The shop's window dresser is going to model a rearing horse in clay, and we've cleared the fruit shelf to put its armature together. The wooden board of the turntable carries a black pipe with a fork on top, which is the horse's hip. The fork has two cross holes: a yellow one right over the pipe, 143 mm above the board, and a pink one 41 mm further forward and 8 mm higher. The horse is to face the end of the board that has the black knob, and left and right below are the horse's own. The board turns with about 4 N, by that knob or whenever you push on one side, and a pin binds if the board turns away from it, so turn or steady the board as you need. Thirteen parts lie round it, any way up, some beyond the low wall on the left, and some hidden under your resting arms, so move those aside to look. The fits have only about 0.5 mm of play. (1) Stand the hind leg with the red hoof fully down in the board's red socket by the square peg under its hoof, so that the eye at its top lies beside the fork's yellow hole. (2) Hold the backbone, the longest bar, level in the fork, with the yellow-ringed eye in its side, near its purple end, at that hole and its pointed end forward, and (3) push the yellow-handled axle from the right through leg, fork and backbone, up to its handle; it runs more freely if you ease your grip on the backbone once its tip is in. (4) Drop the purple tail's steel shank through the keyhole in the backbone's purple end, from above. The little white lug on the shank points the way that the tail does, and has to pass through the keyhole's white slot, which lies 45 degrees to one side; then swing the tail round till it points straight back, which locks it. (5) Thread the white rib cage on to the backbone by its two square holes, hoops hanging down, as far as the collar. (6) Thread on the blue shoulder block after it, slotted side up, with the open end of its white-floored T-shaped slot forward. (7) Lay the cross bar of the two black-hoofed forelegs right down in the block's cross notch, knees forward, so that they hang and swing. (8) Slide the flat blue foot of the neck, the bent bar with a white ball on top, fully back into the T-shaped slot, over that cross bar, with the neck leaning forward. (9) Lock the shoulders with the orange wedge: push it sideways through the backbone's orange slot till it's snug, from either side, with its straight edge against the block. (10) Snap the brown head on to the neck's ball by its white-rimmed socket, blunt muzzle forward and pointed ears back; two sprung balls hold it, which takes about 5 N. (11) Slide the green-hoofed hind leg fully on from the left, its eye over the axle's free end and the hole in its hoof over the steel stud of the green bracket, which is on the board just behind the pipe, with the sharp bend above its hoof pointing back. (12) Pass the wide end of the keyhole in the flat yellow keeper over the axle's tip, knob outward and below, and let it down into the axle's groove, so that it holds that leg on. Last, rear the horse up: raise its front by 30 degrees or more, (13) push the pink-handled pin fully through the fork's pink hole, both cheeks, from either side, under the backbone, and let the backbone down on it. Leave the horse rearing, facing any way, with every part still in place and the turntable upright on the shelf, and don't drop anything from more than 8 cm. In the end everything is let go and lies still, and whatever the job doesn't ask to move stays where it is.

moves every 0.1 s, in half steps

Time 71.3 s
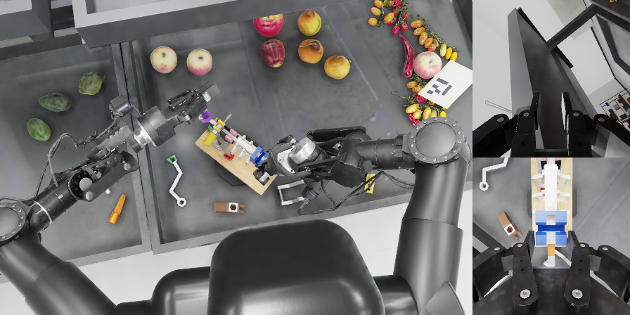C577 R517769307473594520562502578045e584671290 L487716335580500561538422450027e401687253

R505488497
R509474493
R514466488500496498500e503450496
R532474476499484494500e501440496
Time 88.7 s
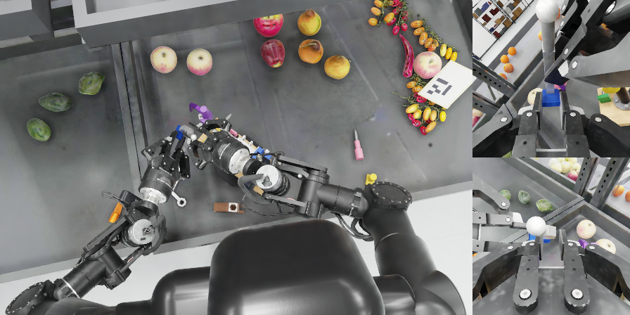C577 R469754323428543554554486583018e574717270 L463758321526532591429442540023e406717219

R494498499500498502477
R498500500500500500488
R498500500502500500489
R498500498502500500489
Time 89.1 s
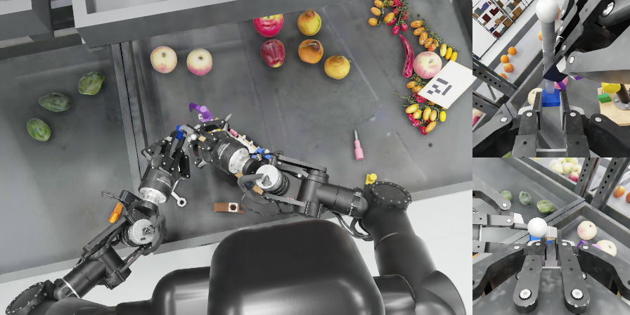C577 R468754323427542554554486583012e574717270 L463758321526532591429442540023e406717219

hold
hold
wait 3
L500500500500500500514
L500500500500500500512
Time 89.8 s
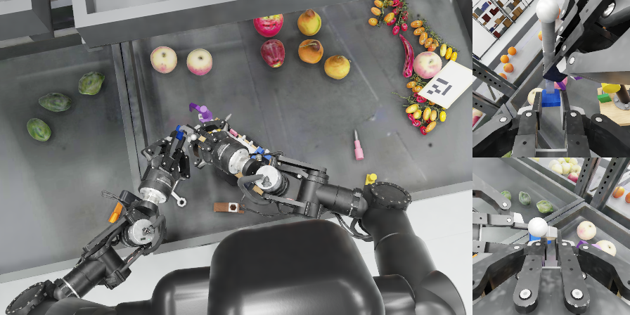C577 R468754323428542555554485583012e574718270 L463758321526532591429442540028e406717219

L500500500500500500510
hold
hold
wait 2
L497496491
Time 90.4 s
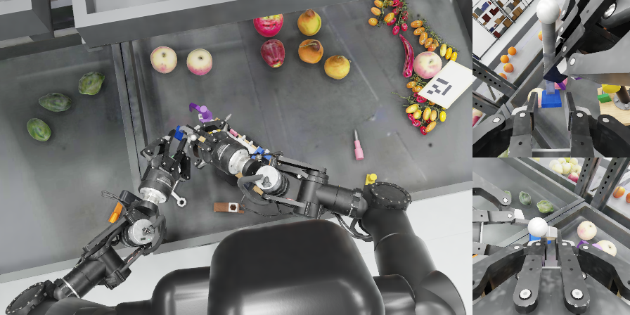C577 R468754323427542555554486583012e574718270 L463758321526532591429442540033e405716218

L496494485
L486496470
L480496457498498500500
R511496492503492496490e520484515 L464512442490496497500
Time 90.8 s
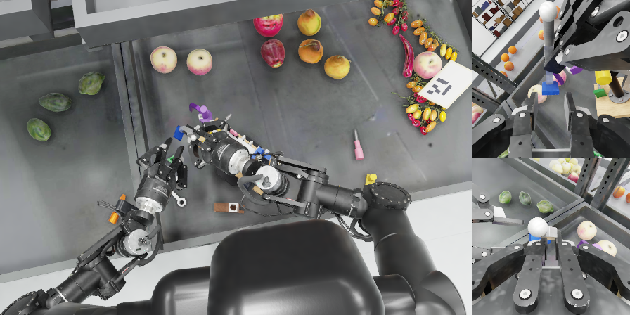C577 R468754323427542555554486583012e574718270 L461757315526532591429443540033e403714214

R525492483505486493490e539474520 L451528436482494495500
R557488470512472486490 L429556433475490494500e480464442
R576486453517460480490 L419572431469488491500e484464447
R603482445524450475490 L408588428463484490500
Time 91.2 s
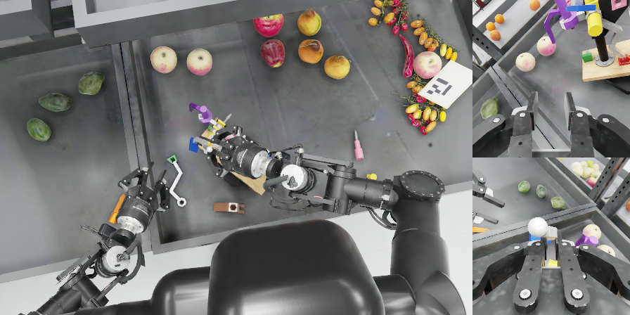C577 R480750313420545539529473592012e590707274 L447769300522548585421458545033e398706204

R613476434528442474490 L405590429461484490500
R622484439529440470490 L405592431461484490500
R622488441529438470490 L405590431463484490500
R624500458531438470490 L405590431463484490500
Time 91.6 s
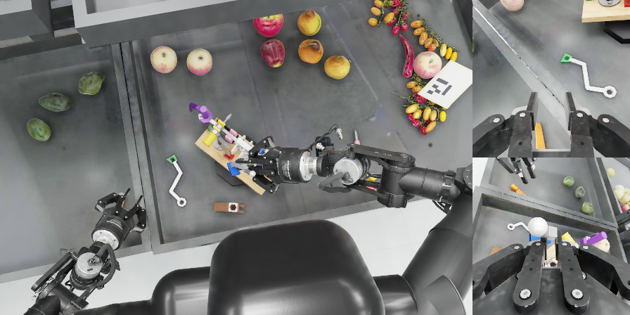C577 R503747299418556510478453585012e609687274 L429788286519569570413479545033e395700201

R622514468531438470490 L405590431463484490500
R604534497526446472490 L408588438465486491500
R584546519524454475490 L411586444467486491500
R552546532517468482490 L431574463475488494500
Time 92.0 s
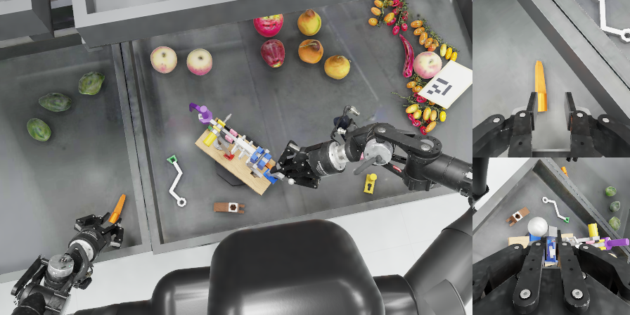C577 R523755297430571492440447559012e613679273 L411807272519583552408496539033e395701202

R525540534510478487490 L449564476481492495500
R504524527507488493490 L475544494488494496500
R495510519e477486521 L487528506496496499500
R497502510e485482516 L499512508
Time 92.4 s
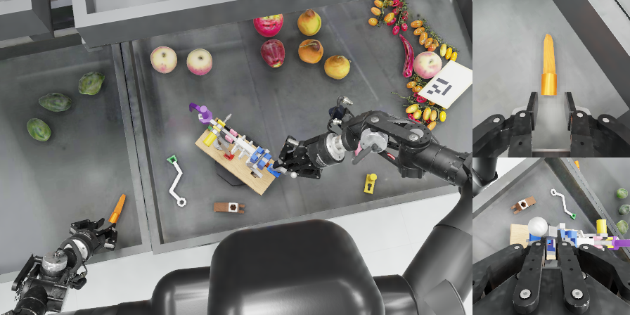C577 R524759301433574489433447552012e608679277 L407815270519586547406502535033e398706206

R501500508 L497504504
R501500506
hold
hold
